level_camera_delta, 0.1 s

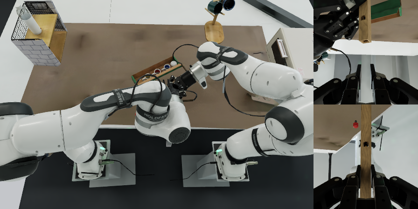R 50 889 448, -80 41 -44, 48 0 -88, 18. L 42 752 441, -8 52 85, -100 1 -10, 17. Camera 1079, 0 92 40, 100 0 0

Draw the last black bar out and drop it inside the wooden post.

R501503498501499499482 L498497500501500500499
